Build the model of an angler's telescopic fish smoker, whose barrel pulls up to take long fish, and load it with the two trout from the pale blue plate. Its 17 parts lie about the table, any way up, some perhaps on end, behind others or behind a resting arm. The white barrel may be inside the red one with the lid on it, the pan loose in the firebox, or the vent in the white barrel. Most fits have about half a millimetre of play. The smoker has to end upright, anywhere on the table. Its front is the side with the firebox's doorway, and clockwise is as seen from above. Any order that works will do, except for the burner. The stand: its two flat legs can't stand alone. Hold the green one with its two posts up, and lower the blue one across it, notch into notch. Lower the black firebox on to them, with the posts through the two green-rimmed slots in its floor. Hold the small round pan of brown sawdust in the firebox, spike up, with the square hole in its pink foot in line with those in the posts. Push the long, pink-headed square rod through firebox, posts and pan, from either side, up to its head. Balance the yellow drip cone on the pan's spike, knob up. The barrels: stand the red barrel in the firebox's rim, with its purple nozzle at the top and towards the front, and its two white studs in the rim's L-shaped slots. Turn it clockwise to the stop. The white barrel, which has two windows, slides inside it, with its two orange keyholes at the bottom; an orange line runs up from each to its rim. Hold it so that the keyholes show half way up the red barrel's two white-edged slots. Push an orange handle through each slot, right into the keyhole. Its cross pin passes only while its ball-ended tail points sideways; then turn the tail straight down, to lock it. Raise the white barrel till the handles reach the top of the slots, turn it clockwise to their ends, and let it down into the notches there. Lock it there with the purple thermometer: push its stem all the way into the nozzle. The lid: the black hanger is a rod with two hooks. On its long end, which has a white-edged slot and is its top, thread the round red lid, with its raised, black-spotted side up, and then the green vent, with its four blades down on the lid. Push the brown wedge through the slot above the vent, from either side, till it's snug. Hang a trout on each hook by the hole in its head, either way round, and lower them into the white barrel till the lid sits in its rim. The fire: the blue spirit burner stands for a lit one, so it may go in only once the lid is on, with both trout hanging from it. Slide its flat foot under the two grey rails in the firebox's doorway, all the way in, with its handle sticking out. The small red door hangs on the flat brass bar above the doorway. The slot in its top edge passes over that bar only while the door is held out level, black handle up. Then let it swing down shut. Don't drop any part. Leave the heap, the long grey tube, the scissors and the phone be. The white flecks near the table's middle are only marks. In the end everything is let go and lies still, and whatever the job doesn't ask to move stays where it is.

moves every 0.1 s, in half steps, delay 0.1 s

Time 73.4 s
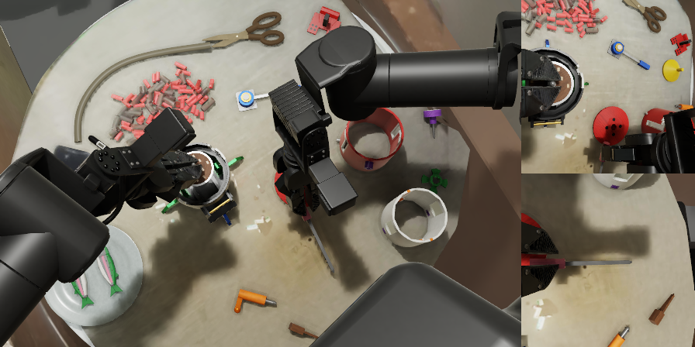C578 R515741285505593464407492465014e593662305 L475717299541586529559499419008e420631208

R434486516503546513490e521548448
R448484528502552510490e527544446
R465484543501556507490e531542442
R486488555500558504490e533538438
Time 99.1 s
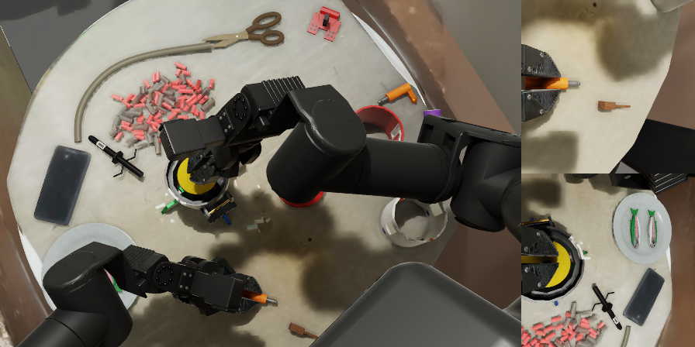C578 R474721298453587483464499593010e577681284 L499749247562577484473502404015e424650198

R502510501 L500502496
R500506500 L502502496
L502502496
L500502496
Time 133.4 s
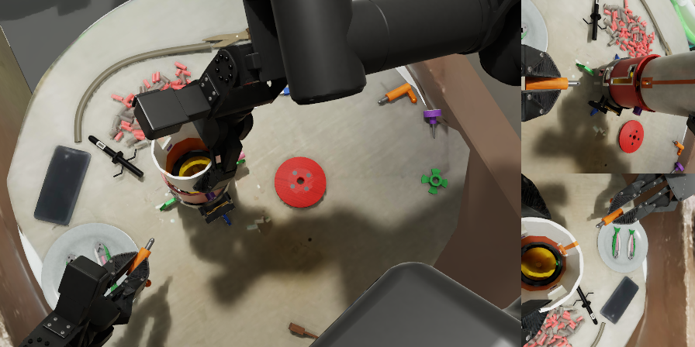C578 R471695297456587477454500589093e576641320 L454716262531577556587500451015e419626153

R497498501
R497498501
R497498501
R497498501
R497498501
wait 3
R498502499
R498506499
R501510498
R504512497
R503512499e507488504
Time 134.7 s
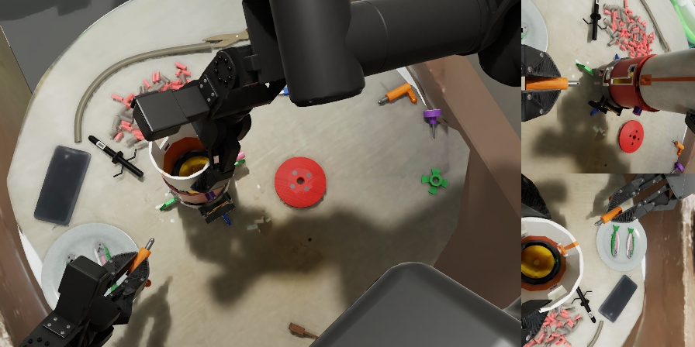C578 R471696296455586477454500589093e576640320 L454716262531577556587500451015e419626153

R502512501e508486506
R505510507
R505510503
R505516503
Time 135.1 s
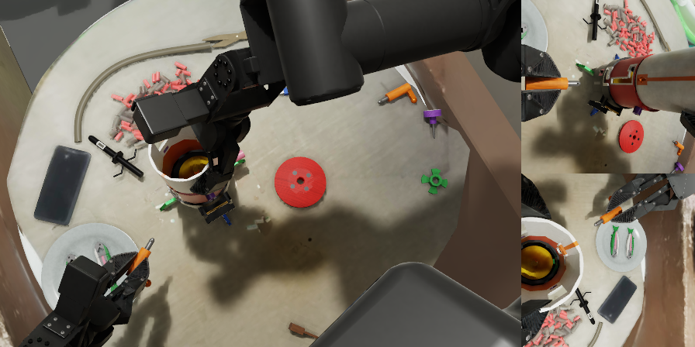C578 R470697296455586477454500589093e576639320 L454716262531577556587500451015e419626153

R507520504
R500500500500500500490
R500500500
hold
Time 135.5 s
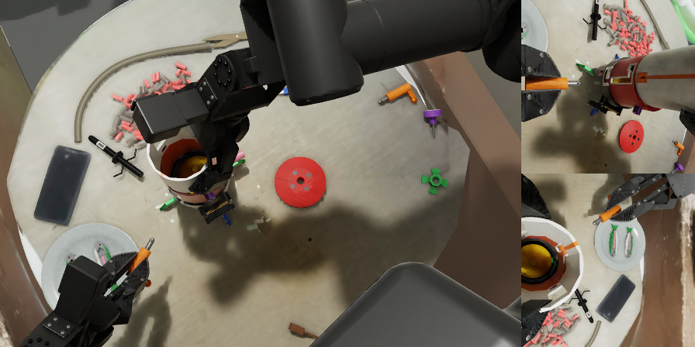C578 R470697296454586477454499589093e576639320 L454716262531577556587500451015e419626153

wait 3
R503500499
R503496499
R504496500
R504496500
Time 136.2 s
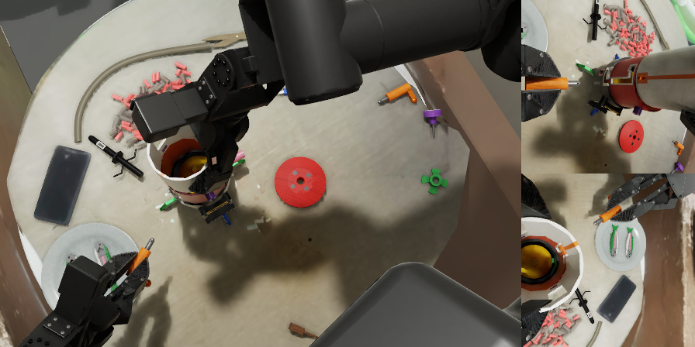C578 R470696296455586477454500589093e576639320 L454716262531577556587500451015e419626153

R506498501
R506498501e506484505
R506498501501502498490e504480506
R505498507
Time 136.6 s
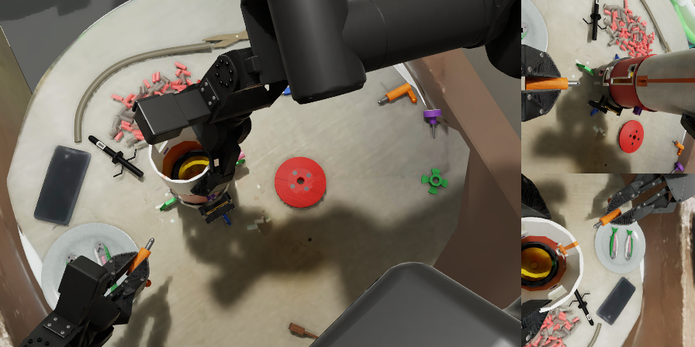C578 R471696296455586477454500589093e577638321 L454716262531577556587500451015e419626153

R504498506
R504500502
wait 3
R501500503501500494490
R498500504503500486490
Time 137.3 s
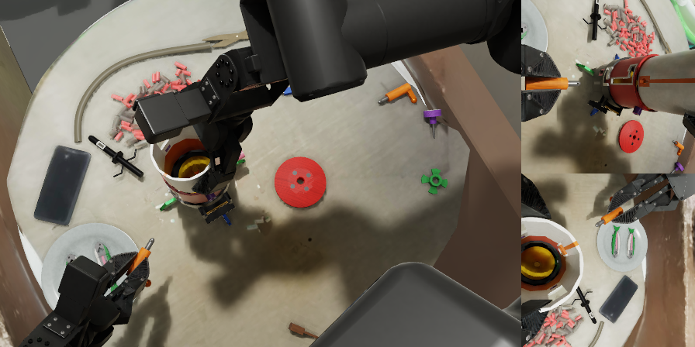C578 R472696297457587478455500589093e575636321 L454716262531577556587500451015e419626153

R492496498504500488490
R493496496502500492490
R496502500e488476505
R496504500e499474506
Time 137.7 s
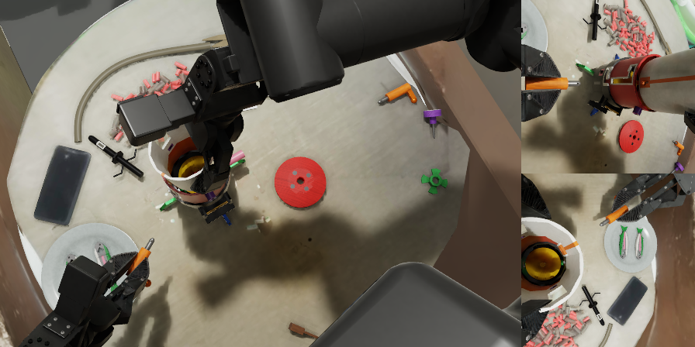C578 R471696296463590478454502589093e569634322 L454716262531577556587500451015e419626153

R499504506
R500504504
R497502501
R496502500e502482505
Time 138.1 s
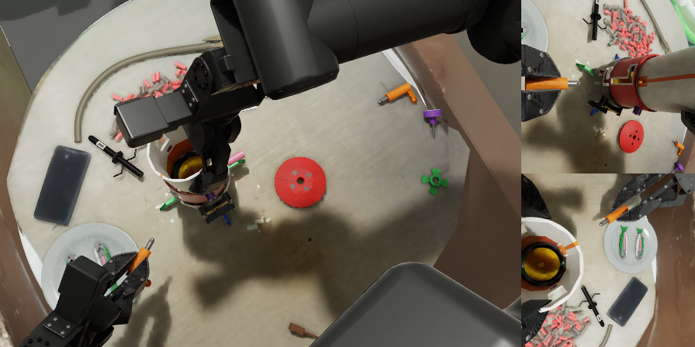C578 R470697296463590479455502589093e570631322 L454716262531577556587500451015e419626153

R497502501500500504490e513482506
R502502505501500507490
R507504504499500506490
R506506501497500505490
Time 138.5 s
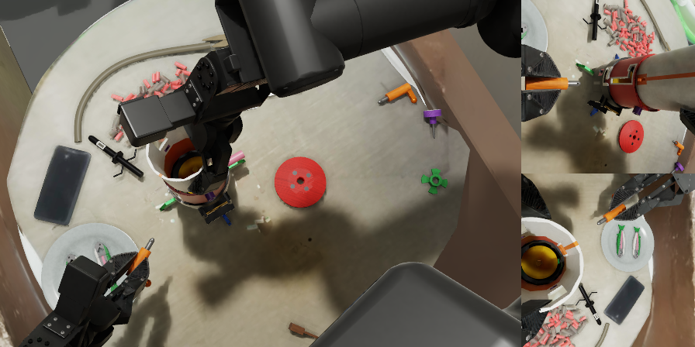C578 R470697296459589478454501589093e573630323 L454716262531577556587500451015e419626153

R505506503497500505490
R506508501497500505490
R506512501
R504514500498500504490
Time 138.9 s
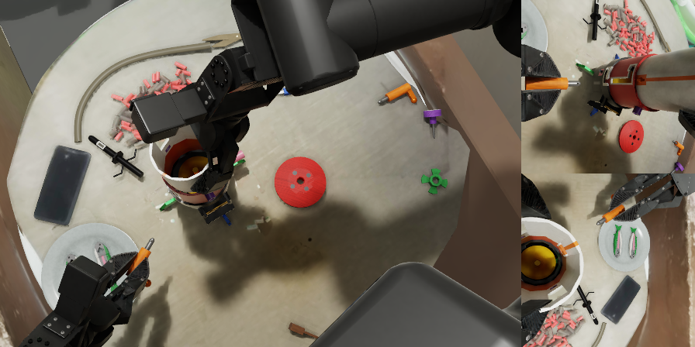C578 R471699297456587477454500589093e576631323 L454716262531577556587500451015e419626153

R503514499
R504516502
R502514501
R502510501
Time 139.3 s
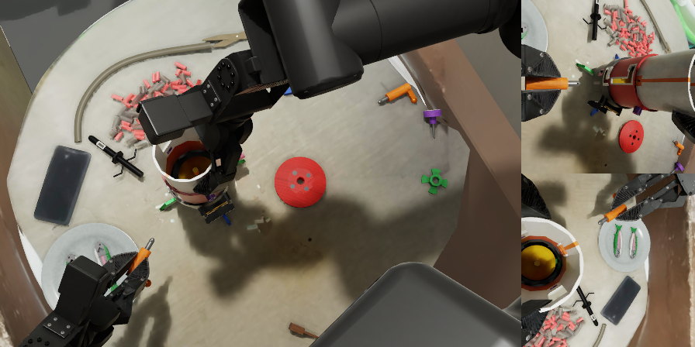C578 R471701297455586476454500589093e578632322 L454716262531577556587500451015e419626153

R502510501
R502514501
R502516501
R502510501
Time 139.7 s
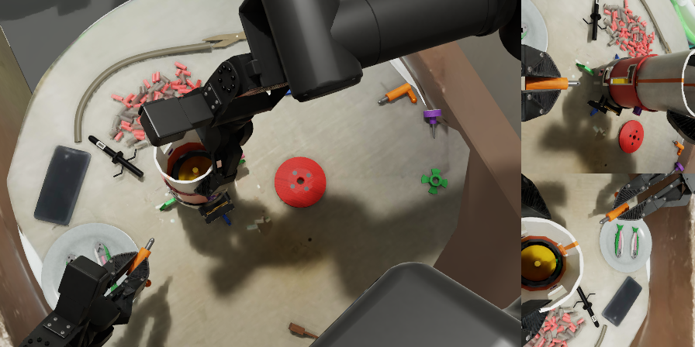C578 R471703297455586476454500589093e578633322 L454716262531577556587500451015e419626153

R501510503
R501514503
R502516501
R502510501
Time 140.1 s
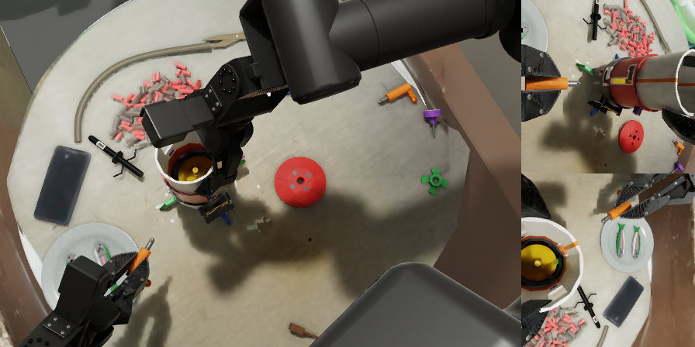C578 R471705297455586476454500589093e578634322 L454716262531577556587500451015e419626153

R500510500
R500514500
R502516501
R500510500
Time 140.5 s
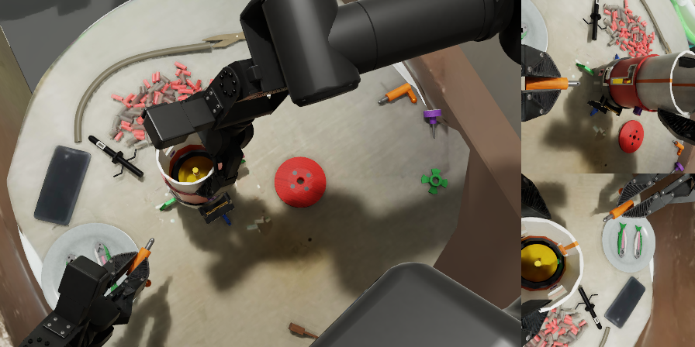C578 R471707297455586477454500589093e578635322 L454716262531577556587500451015e419626153

R500506500
hold
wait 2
L505500516
L513500533500504500490
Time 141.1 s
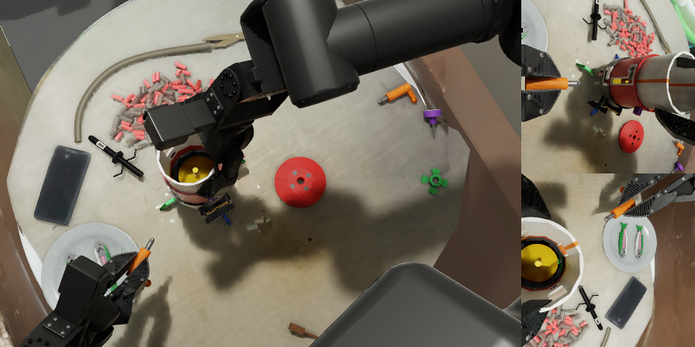C578 R471707297455586477454500589093e578635322 L455716263532577556587500451015e419627156

L515498546500506500490
L515498546499506502490
L512498539
L509498531502502501490
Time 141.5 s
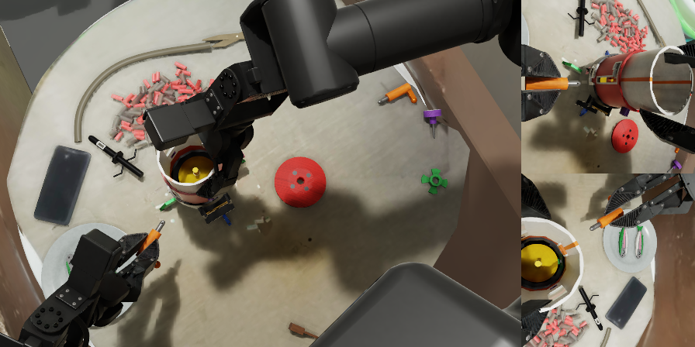C578 R471708297455586477454500589093e578635322 L459716271533577554585500448015e417630163

L505500525500502500490
L505500521
L504498518
L502500514500502500490
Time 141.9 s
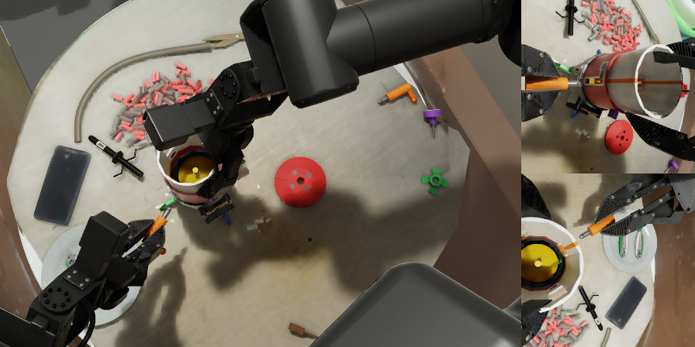C578 R471708297455586477454500589093e578635322 L460716275534577554585499447015e416631168

L500500513
L502498514
L504498513
L499498511
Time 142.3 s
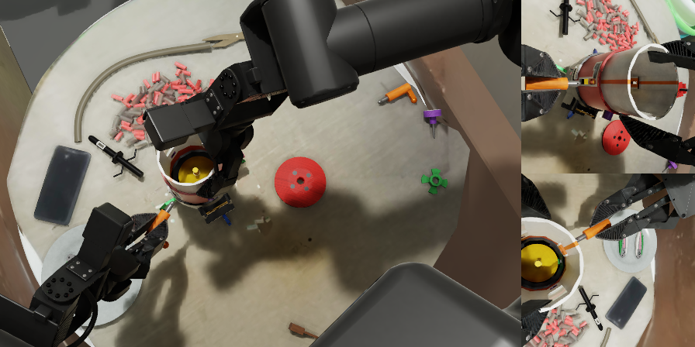C578 R471708297455586477454500589093e578635322 L461716277535577553584499446015e416632170

L497500505
hold
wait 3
L500500504
L504500509
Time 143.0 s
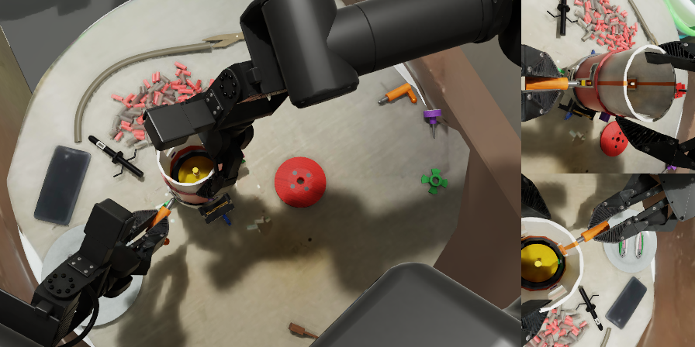C578 R471708297455586477454500589093e578635322 L461716278534577553584500446015e416632171

L505500507
L504500506
L503502508500502500490
L506500510
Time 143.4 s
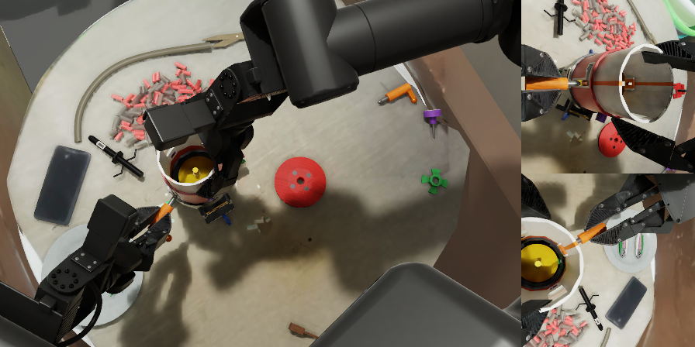C578 R471708297455586477454500589093e578635322 L462716280535577553584500446015e416633173

L506500510
L504498509
L504498509
L504500509
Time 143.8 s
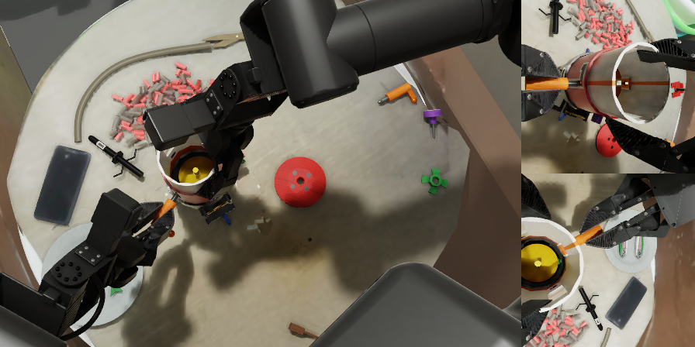C578 R471708297455586477454501589093e578635322 L463716281535577553584500446015e416633175

L506500510
L504500509
L505500507
L505500507
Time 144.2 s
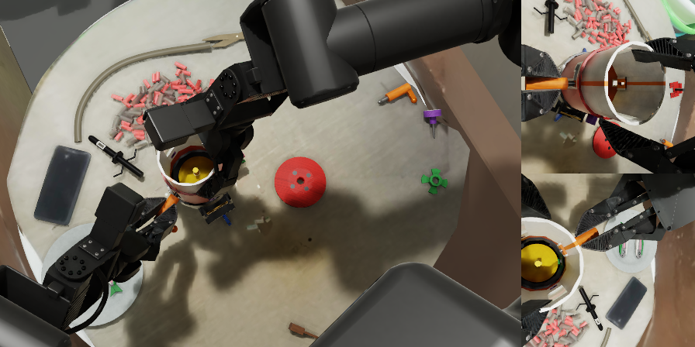C578 R471708297455586477454501589093e578635322 L464716283535577553584500446015e416634177

L504500509
L502500505
hold
hold
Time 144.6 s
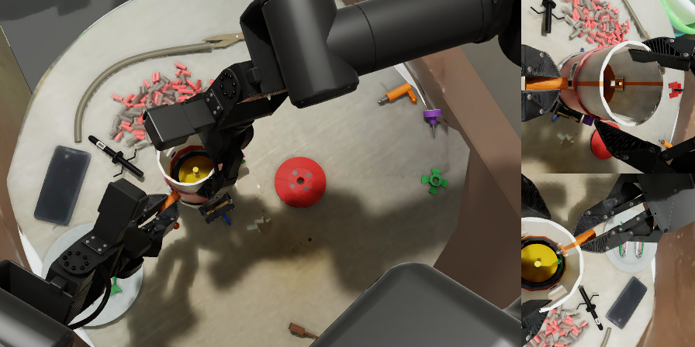C578 R471708297455586477454500589093e578635322 L465716284535577553584500446015e416634178

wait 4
L502500501509500513490
L502500501518500527490
R502500496 L504500496521502530490
R502500496 L504500496520502532490
L504502496520502532490
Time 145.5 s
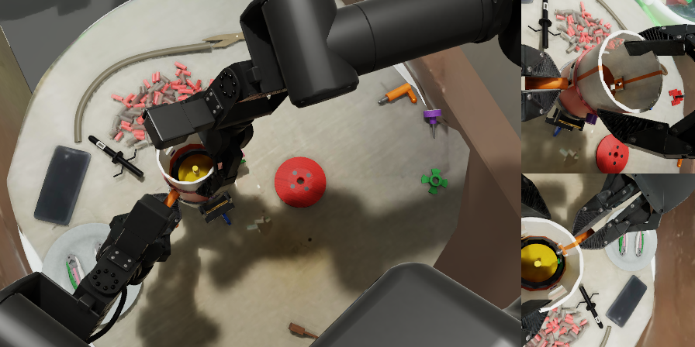C578 R471707297455586477455500589093e578635322 L465716285516574565580529447015e416636177

L504502496520502532490
L504502496520500532490
L504502496521500533490
L504504496522502531490e513536500
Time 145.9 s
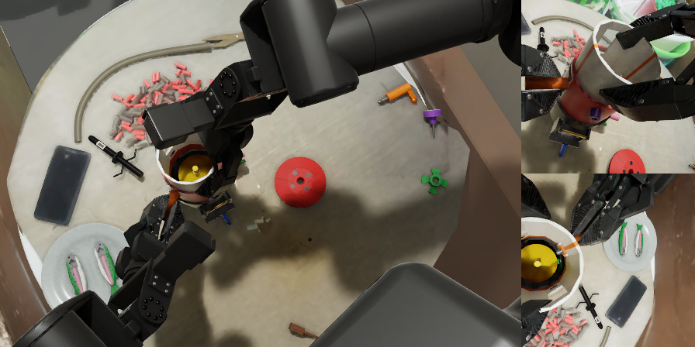C578 R471707297455586477455500589093e578635322 L465716284499565576569555454015e418641178

L504504496521502530490e514538503
L504504496518500531490
L504504496520500532490
L504504496520502532490
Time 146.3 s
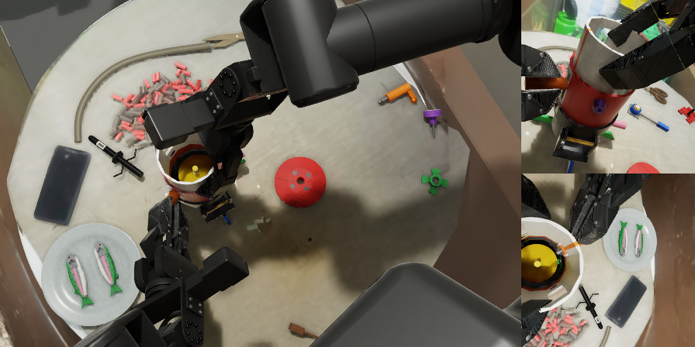C578 R471707297455586477455500589093e578635322 L465716284486551585554576463015e421648180

L504506497520502532490
L504504497521500533490
L502504496521500533490
L502506496520502532490
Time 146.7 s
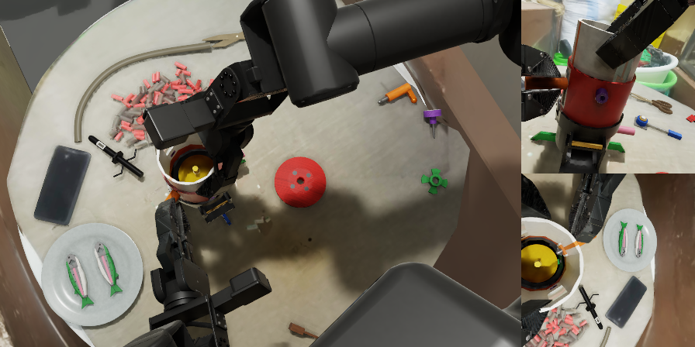C578 R471707297455586477454500589093e578635322 L465716284476532592533591476015e426656184

L501506498520502532490
L501504498520500532490
L501504498520500532490
L501504498521500533490
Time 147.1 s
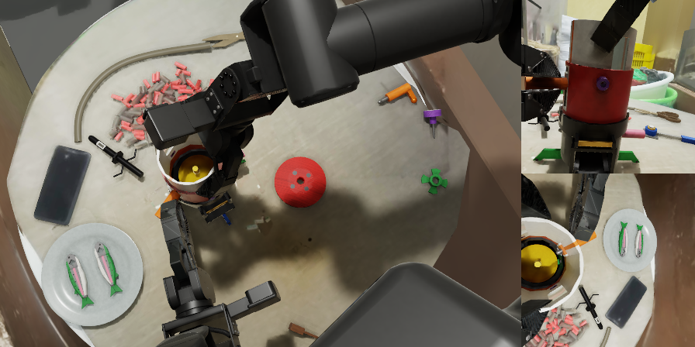C578 R471707297455586477455500589093e578635322 L466716284472515595514598489015e430662187

L501504498521500533490
L501504498513500520490
L501504498502500505490
hold
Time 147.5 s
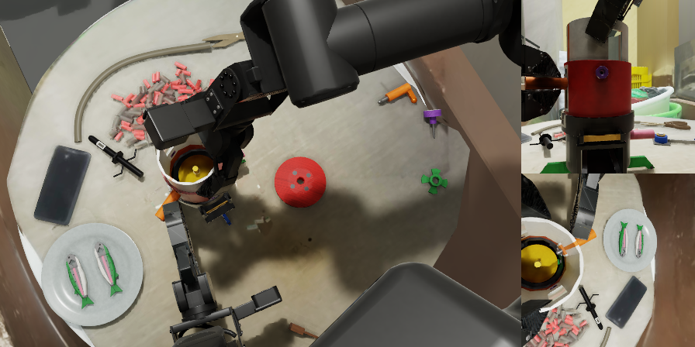C578 R471707297455586477454500589093e578635322 L466717284471501596499600498015e435667188

hold
R500500500502500501516
R500500500502500501516
R500498500500500500514
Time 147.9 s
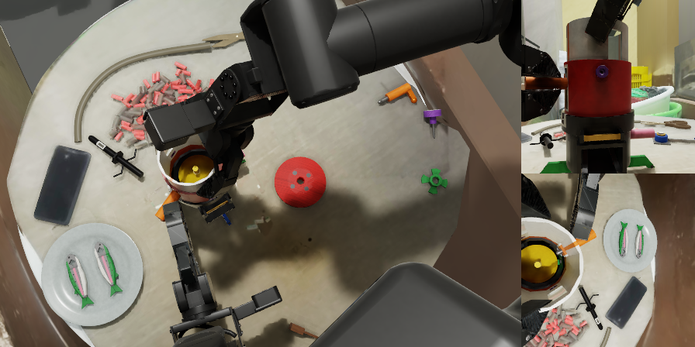C578 R472708296455586476454501589100e578635322 L466717284471502596499600498015e435667188

R498498508502502501507
R495498511
R495496511
R495496511
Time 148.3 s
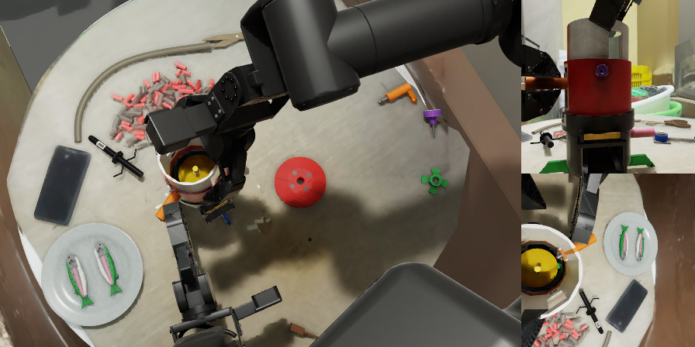C578 R472708295456586476454501589108e578634322 L466717284471502596499600498015e435667188

R495496511
R495466511
R495438511
R490418515
R491420518
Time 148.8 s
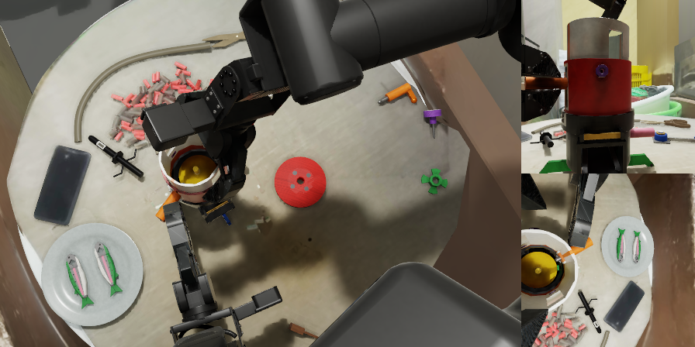C578 R473699294456586475454502589108e577632322 L466717284471502596499600497015e435667188

R491430518505502503460
R492442516504502502460
R489464513503502504460
R491484513503502504460
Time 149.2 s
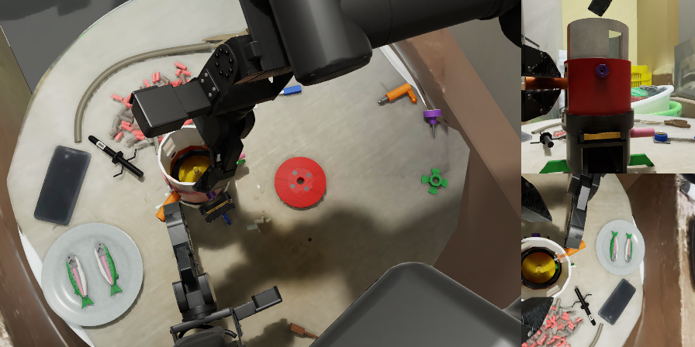C578 R472689295456586475454502589066e576628323 L466717284471502596499600497015e435667188

R494494513504502502460
R494494513504502502464
R494494513504502502477
R494496513504502502490
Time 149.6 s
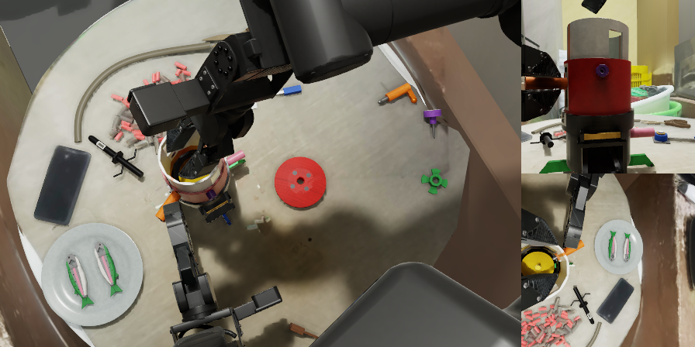C578 R472689295456587476454502589027e576627323 L466717284471502596499600497015e435667188

R495496511
R494496513
R495496511
R495496511
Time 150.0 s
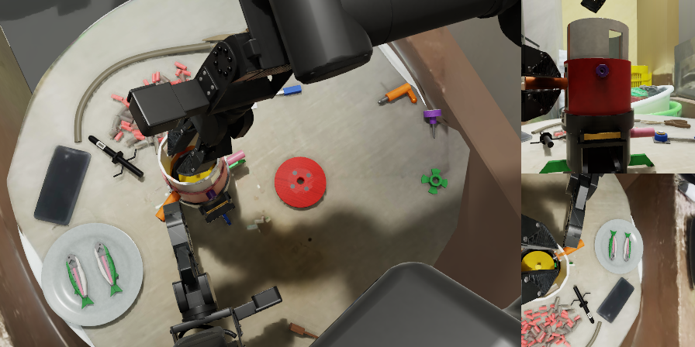C578 R472689295456587476454501589026e576627323 L466717284471502596499600497015e435667188

R496496512
R496496512
R495496511
R496496512
R496496512
R495496511
R496496513
R496496513
R496496513
R496494513
R496494513
R495496511
R497496510
R497496510
R496496509
R496496509
R488494510500502504500e503506499
R464488513498504513500e502522496
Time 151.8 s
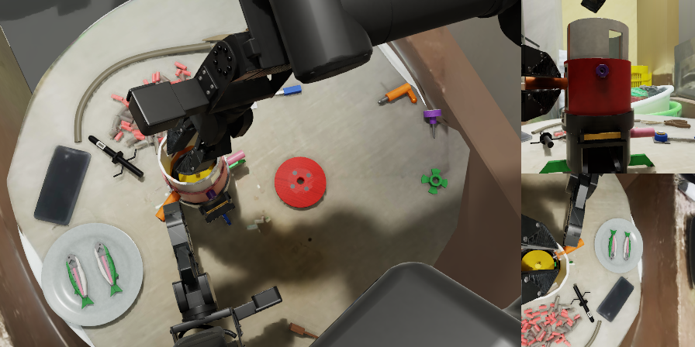C578 R471688296455586476454501589026e576629323 L466717284471502596499600498015e435667188

R434482521496506525500e500542491
R416478530495508533500e499562484
R413476544493510537500e501576476
R419478560492514538500e505586467
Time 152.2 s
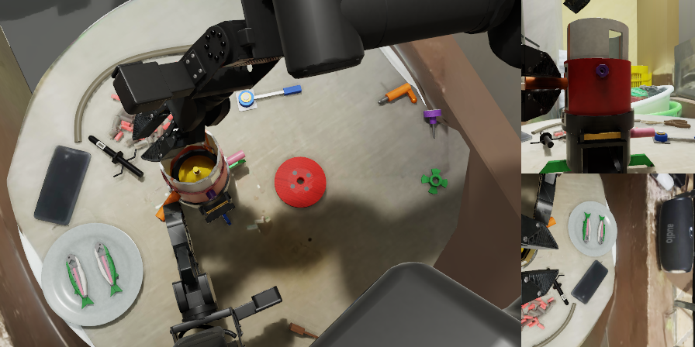C578 R455683302436574476458493591026e577639320 L466717284471502596499600498015e435667188

R436490578496518536500e512590459
R463504591498520530500e517590453
R489522597499520524500e522584446
R509536598502522519500e527576446
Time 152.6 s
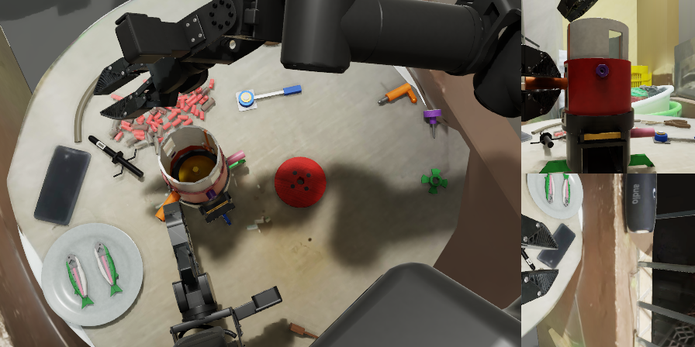C578 R446683322418555487474484595026e580656311 L466717284471502596499600498015e435667188

R524546586502520510500e527560451
R530544564502514505500e522544460
R523530543503510504500e515528474
R512514521502506501500e508512488
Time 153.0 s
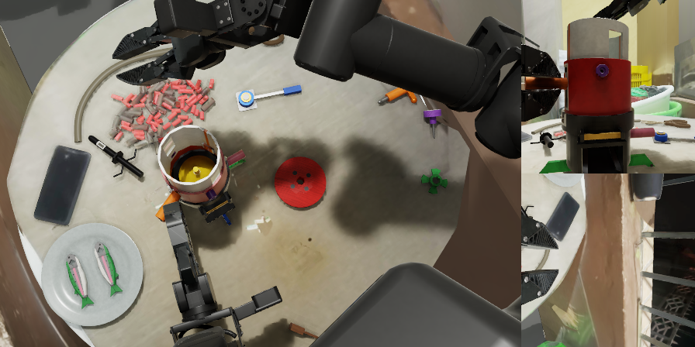C578 R450690332415552494482481597026e583665304 L466717284471502596499600498015e435667188

R503502508
R501498507
R499498506
R499498506
R501498507
R501498507
R501498507
R500498509
R500498509
R501498507
R499498506
R499498506
R500498504
R500498504
R500498504
R500498504
R500498504
R500498504
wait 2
R503500504e501502498
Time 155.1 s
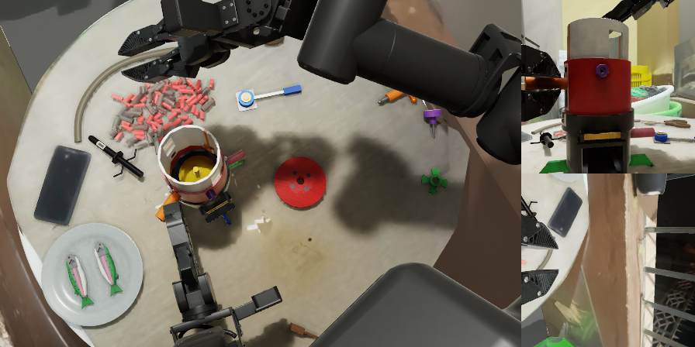C578 R451690333415552495483481597026e584666303 L466717284471502596499600498015e435667188

R507504508502500501500e504508491
R515510510505500503500e512518481
R527516513507502504500e520526470
R540524518508502502500e527532460
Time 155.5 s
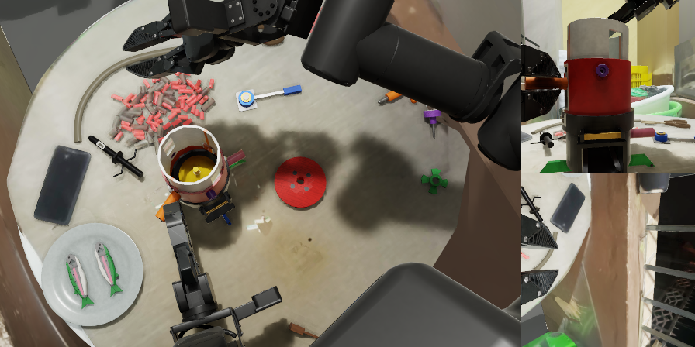C578 R454691336414551498484476596026e586669299 L466717284471502596499600498015e435667188

R554534522512504499500e531534451
R572546527515504496500e538536443
R589558524516504490500e544536435
R609574528517506484500e549532428
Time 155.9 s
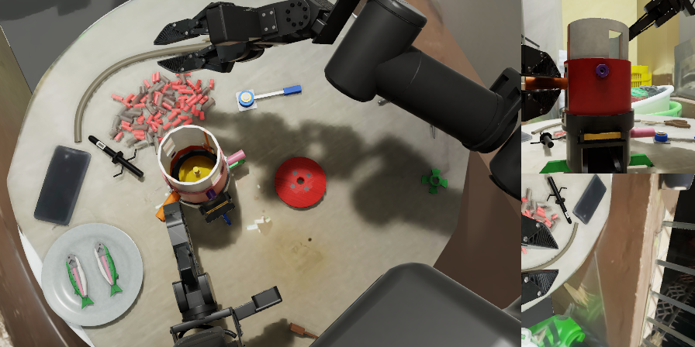C578 R470701343417555507484464592026e594676287 L466717284471502596499600498015e435667188

R627582523518506478500e553528421
R650596521517508470500e557522417
R665600513516508463500e558514415
R681604505514508458500e558506415
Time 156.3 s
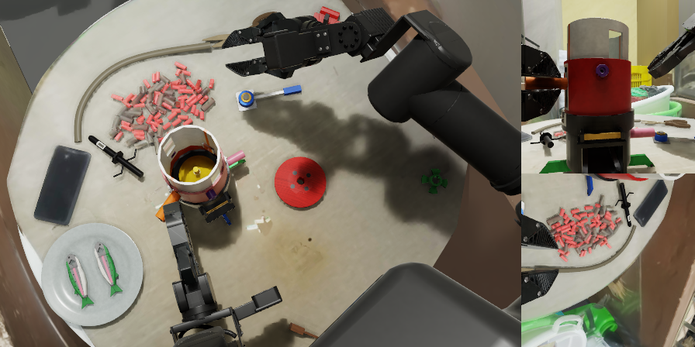C578 R497717347430569519480455587026e603679273 L466717284471502596499600498015e435667188

R690598496512506454500e557498417
R698592489507506450500e555492422
R697580482505506449500e549486428
R686566477504504453500e545482433
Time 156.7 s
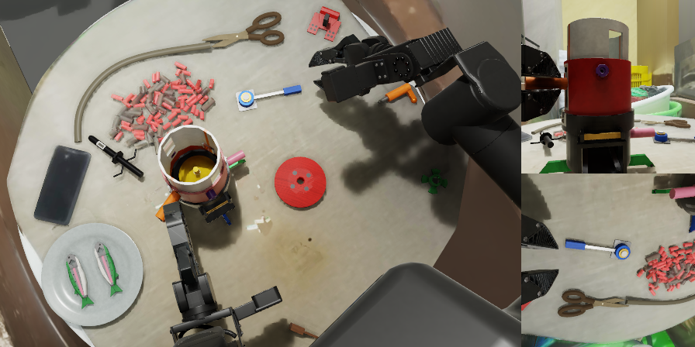C578 R536735347458587527467458584026e614679258 L466717284471502596499600498015e435667188

R668552472501504458500e539480444
R645536474499504462500e531482455
R607522478498502472500e521486466
R561512486499500484500e513490479
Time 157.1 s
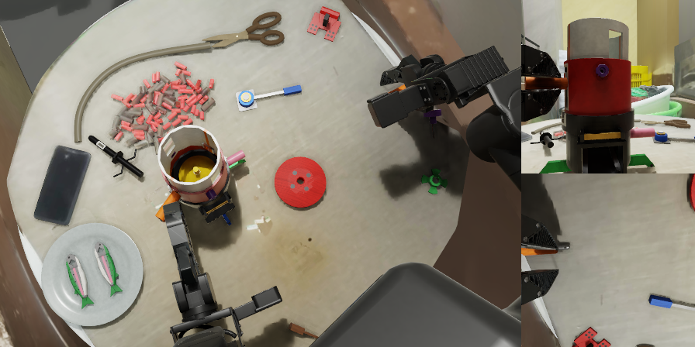C578 R565743342483595528458467585026e620676249 L466717284471502596499600498015e435667188

R526506493499500493500e506496492
R504502496
hold
hold
